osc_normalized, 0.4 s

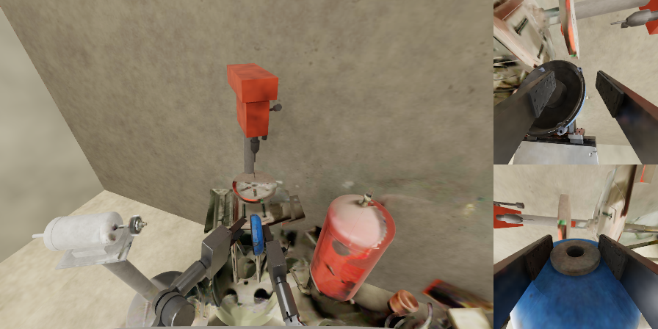R 530 -66 1006, 99 17 -3, -1 -9 -100, 60. L 514 28 1068, 80 -59 -10, 1 -16 99, 54. Base. Camera 55 1 1673, 81 1 -58, 0 -100 -1

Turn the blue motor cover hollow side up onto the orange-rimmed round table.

[0.000, 0.000, 0.000, 0.005, -0.001, -0.001, 0.58, 0.102, -0.236, 0.027, 0.000, -0.005, 0.005, 0.15, 0.000, 0.000, 0.000]
